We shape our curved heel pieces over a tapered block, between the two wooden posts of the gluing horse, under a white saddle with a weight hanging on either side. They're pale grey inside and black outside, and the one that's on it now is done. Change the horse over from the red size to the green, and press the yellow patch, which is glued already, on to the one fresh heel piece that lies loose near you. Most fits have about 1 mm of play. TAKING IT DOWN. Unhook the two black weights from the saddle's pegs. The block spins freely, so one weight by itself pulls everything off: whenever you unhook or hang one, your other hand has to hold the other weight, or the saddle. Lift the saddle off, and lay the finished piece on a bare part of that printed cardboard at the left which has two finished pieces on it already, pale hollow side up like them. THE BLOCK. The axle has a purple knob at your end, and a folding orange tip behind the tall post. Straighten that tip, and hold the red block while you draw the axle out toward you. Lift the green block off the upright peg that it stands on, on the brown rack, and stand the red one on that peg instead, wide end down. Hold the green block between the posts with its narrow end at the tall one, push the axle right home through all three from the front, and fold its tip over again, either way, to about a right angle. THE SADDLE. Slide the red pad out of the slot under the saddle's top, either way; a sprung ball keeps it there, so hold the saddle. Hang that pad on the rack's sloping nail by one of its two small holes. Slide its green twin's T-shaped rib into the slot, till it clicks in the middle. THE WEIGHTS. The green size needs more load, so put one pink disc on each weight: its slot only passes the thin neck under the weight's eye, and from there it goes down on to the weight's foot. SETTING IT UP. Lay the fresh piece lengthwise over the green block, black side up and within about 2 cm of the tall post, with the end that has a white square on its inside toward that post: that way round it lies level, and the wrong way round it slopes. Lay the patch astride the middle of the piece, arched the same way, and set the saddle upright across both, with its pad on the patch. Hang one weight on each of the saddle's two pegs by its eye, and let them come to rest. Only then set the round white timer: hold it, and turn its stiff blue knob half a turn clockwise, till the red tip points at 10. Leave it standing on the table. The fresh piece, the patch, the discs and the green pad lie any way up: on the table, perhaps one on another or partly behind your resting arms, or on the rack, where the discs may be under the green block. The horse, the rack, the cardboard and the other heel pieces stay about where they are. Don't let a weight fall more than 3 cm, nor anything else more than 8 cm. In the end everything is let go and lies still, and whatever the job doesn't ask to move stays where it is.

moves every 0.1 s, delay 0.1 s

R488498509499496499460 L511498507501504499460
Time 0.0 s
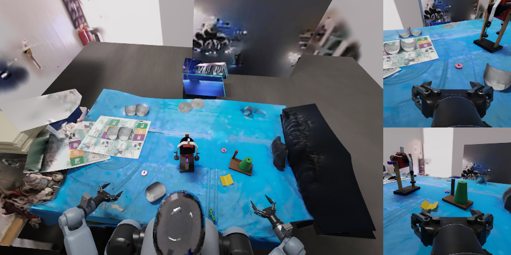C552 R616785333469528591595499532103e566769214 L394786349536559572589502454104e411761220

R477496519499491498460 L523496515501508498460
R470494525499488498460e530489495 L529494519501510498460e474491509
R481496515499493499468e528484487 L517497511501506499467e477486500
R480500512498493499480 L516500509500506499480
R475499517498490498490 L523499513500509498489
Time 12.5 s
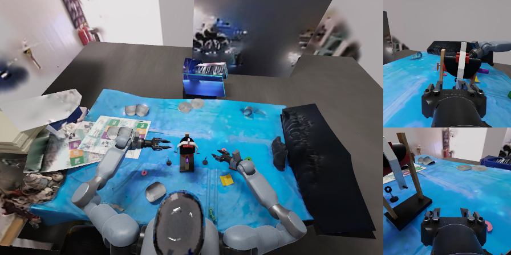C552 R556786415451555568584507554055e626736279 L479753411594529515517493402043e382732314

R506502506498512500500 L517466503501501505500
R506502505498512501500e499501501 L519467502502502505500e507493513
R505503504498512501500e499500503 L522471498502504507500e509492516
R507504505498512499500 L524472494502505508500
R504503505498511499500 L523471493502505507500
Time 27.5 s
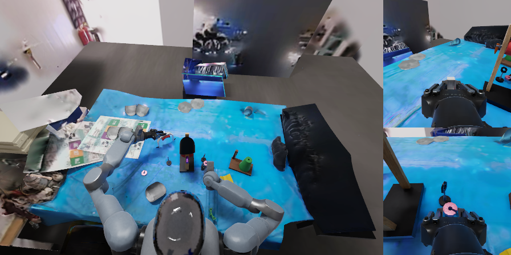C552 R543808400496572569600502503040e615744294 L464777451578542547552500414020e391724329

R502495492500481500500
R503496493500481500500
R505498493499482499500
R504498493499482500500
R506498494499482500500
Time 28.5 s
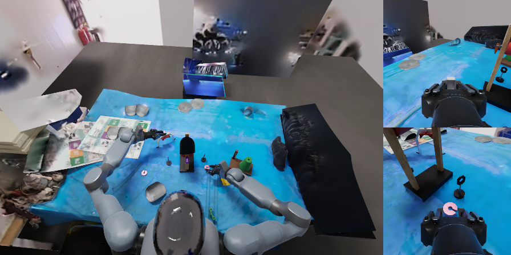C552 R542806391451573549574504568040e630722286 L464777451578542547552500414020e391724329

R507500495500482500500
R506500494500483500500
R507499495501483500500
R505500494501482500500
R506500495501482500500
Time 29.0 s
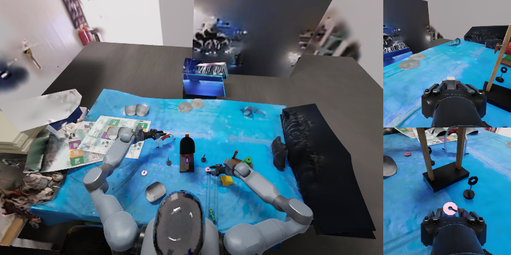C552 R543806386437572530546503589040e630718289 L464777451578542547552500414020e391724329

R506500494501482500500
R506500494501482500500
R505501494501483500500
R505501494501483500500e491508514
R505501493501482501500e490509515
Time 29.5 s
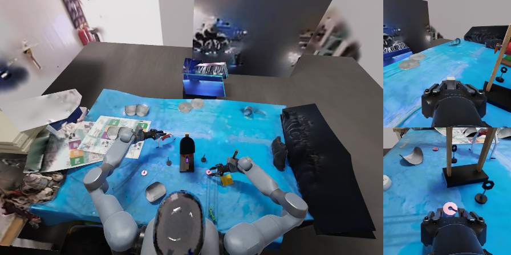C552 R544806380431572507513502599040e627719296 L464777451578542547552500414020e391724329

R504500495501482501500
R505504497501486500500
R504505500501491500500
R504508498500493500500
R502506500500497500500
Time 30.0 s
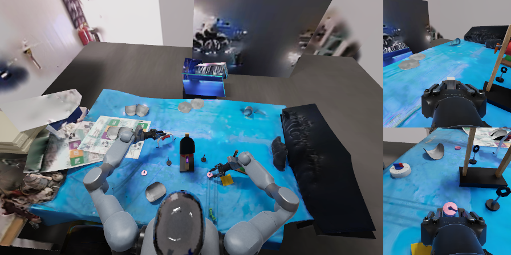C552 R546809377430571491489501599040e623722302 L464777451578542547552500414020e391724329

R501505502
R501505501
R500506500
R499506500
R500503501
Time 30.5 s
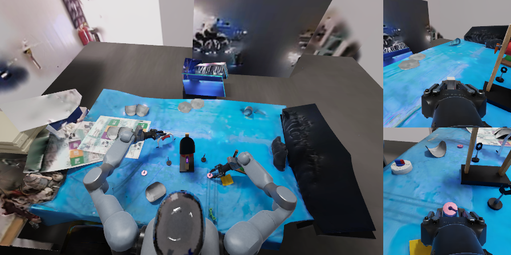C552 R546811377430571491488501599040e622723304 L464777451578542547552500414020e391724329

R500501501500500500519 L500500500500500500524
R500500501500500500519 L500500500500500500524
R500500500500500500515 L500500500500500500520
R500500500500500500505 L500500500500500500507
hold
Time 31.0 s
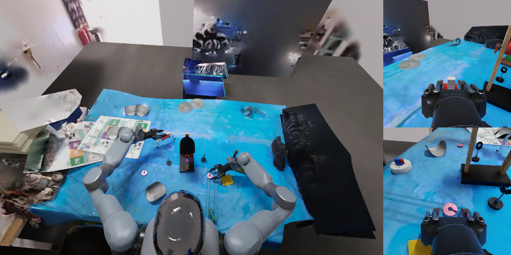C552 R546812377430571491488501599057e622722303 L464777451578542547552500414043e390724328

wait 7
R511489502500502500500 L491496495
R521478503500504500500 L483491490
R518481503500503500500 L485491492
R505490500501509501500 L487493487500499500500
R497497497500516501500 L485494480499498501500
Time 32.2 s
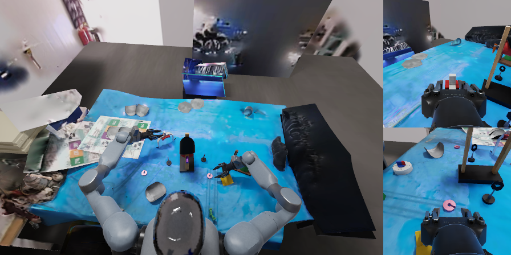C552 R552805379429571497496500600057e626719298 L458774447577542547552500415043e385722323

R497500493499518500500 L480502474496494503513
R492499492500517500500 L488508469494492504513
R493498493500510501500 L500507476496496502509
R494499493499510501500 L500507476496496502500e487501478
R495498498500516500500 L493510473495492503500e484499472
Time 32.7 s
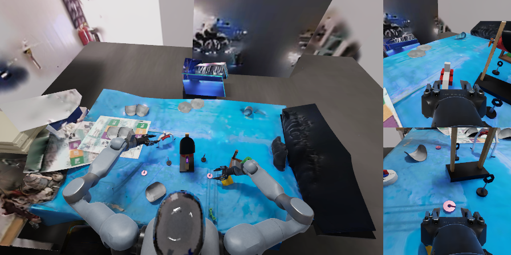C552 R551806378431571517524501597057e632716286 L450777436569550553562497422055e374719311

R496499494500511500500 L494508478496494503500
R494499492500510501500 L499508476496495503500
R496499496500516501500 L494509473495492503500
R496500493499510500500e504501483 L494509477496495503500
R493499492499510500500e503502485 L498508477496495503500
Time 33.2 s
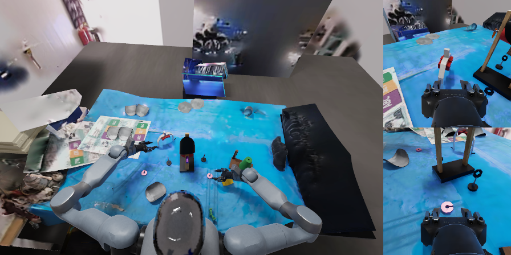C552 R551806376437571532546501589057e635714278 L444783424558559556572495431055e368716300

R496499497500516500500 L493510473494492504500
R494501492499510501500 L494509477495495503500
R493499492500510501500 L498508478496495502500
R498498497500516500500 L491511473495491504500
R495500492499510500500 L494509477496495503500
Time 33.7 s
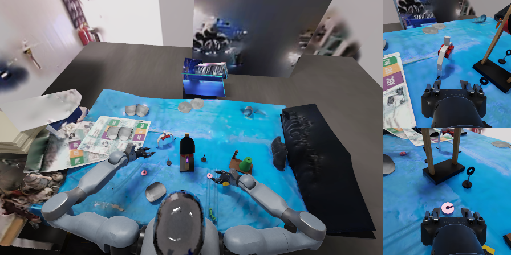C552 R551806376448571548568501573057e636714272 L438788413545567559582494443055e365713292

R493499494500510500500 L498508477496496502500
R497499497500516500500 L491512473494492504500
R494500492499510501500 L494510477495494503500
R493500493499510501500 L497509476496495503500
R499500497500516500500 L490513472494492504500
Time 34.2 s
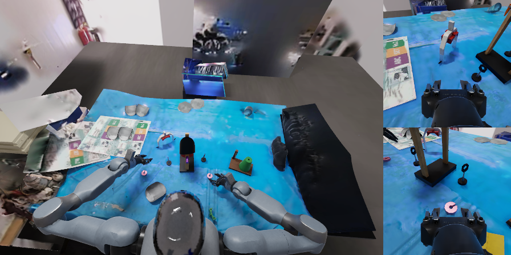C552 R550806375459571558582500557057e636715270 L435792404535573558588495453055e362709286

R493499493500510500500 L494511476495495503500
R492499493500510501500 L496510477496495503500
R496499497500515500500 L490513472494491504500
R492500494499510501500 L495511477495494503500
R492498495500509501500e495517500 L496509479496495502500
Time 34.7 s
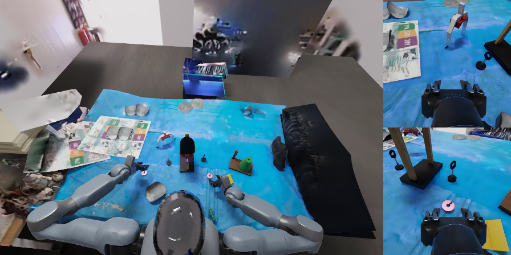C552 R548806372473571565593501538057e634720270 L430798392523580555594496465055e361705282

R498499498500512500500e494520500 L492509478496494503500
R492500494499511501500 L493510477495494503500
R495498497500506501500 L499505486497497502500
R496498497500504501500 L498505489498498501500
R499499498500506500500 L496506488498497501500
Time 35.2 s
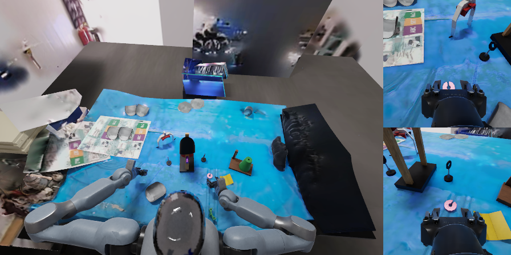C552 R549806372485571568598500522057e632727272 L427801384516584552596498474055e361704280

R496499498500506501500 L495506487498497502500
R496500498500504501500 L498504490498498502500
R498500499500504500500 L499503492498498501500
R498500499500503500500 L499503493
R497499498500502501500 L499503493499499501500
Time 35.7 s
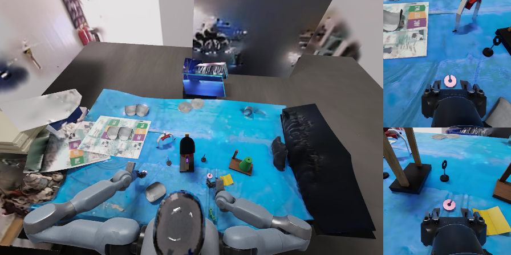C552 R548806371490571570599500514057e630730273 L425803380512585551598500478055e360703279

R499499498500503500500 L498503493498498501500
R498499499500503500500 L499503493
R497499499 L499502495
L499502496
L501501498
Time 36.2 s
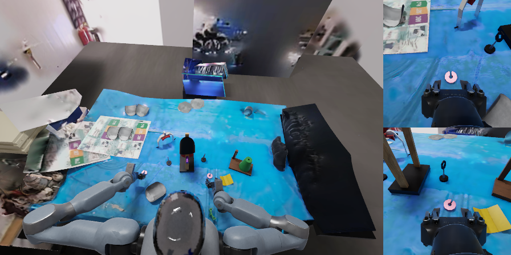C552 R548806371492571570599500511057e629732274 L424804378510586549598500480055e360704279

hold
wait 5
R499506506 L502507505500496501500
R498510511 L503512509500494501500
R500511512 L506514508499495499500
R501509511 L500511507500497500500
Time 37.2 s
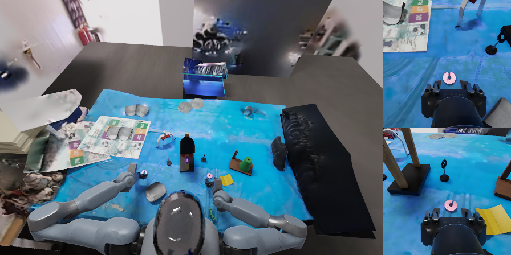C552 R547808374492571570599501510057e628734275 L426808380507587550599500485055e361707282

R500508509 L500510506
R500507507 L500509505
R500506505 L499507504
R500505504 L499504503
R500504504 L499505503
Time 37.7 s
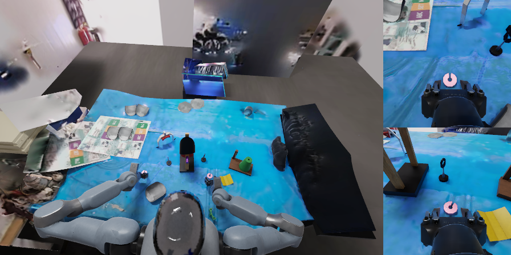C552 R547811377492571570599501510057e627736277 L426811382506586550599501486055e362710285

R500504504 L500505504
R500505504 L500506503
R499505504 L500505503
R500503503500500500470 L500503502499499500472
R500501501500500500470 L500501501499499500472
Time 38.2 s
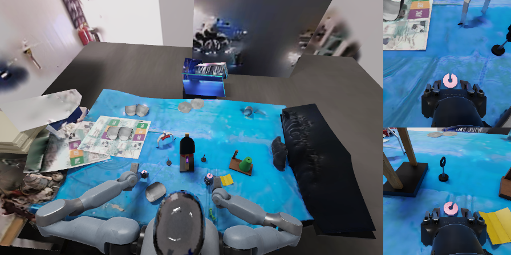C552 R547813378492571570599501510051e626737278 L426813383506587550599501487049e363711286

R500500501500499500478 L500500501500500500479
R500500501500499500489 L499501501500500500488
R501500501500500500489 L499501500500500500488
R501500500500500499489 L499501500500500500488
hold
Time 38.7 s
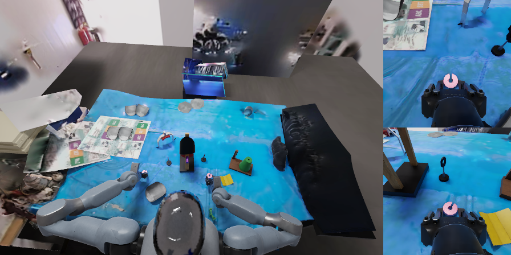C552 R547813378492571570599501510040e626737278 L426813383506586550599501487040e363711286

hold
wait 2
R500491500 L500488500
R499482500 L501475500
R494478507501502501490 L517474505
R490481514501503501490 L533482509502499499490
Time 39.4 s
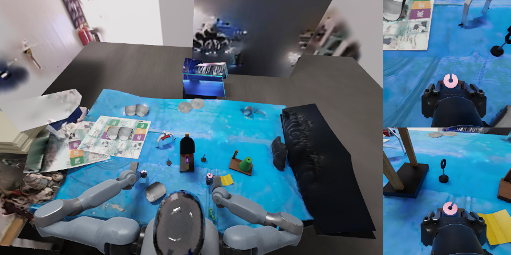C552 R547808379493571570600500509040e625738279 L427808383505587549599502488040e363712287

R488486514500503501490 L539490506
R487489518501504500490 L536490508
R485493522501505500490 L536490509501499500490
R482495523500505500490 L540492508
R484495524500506500490 L540491509501499499490
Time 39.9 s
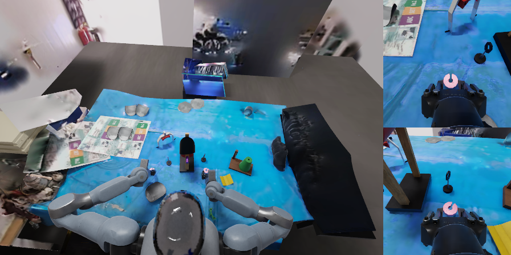C552 R539804387498571570600500503040e617745288 L445806385504587549599501489040e369721298

R484495524500506500490e473520520 L538492509
R484496523500505500490 L538492509502499499490
R488497521500505501490 L534493509
R494498518500504500490 L530495507501499500490
R497498516501503500490 L523496507
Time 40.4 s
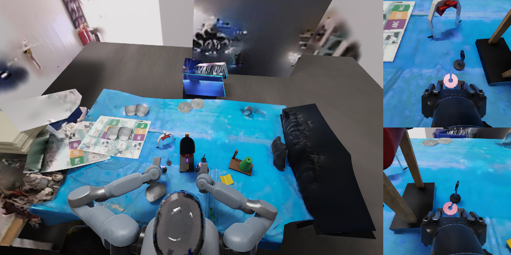C552 R531803397503571570600501495040e606752297 L462803389504587550600501491040e378730310

R497499512 L520496506500499500490
R499499510500502500490 L514496505
R501499509 L509498508e506495512
R503500508 L503500509e502491510
R505501506 L502499510
